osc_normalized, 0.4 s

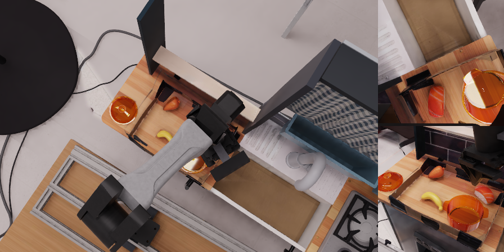R 321 -80 78, -1 -28 -96, -89 44 -12, 44. Camera 196 -83 953, 13 7 -99, 53 -85 1

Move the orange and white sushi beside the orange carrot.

[0.047, -0.032, -0.092, 0.000, 0.000, 0.000, -0.19]
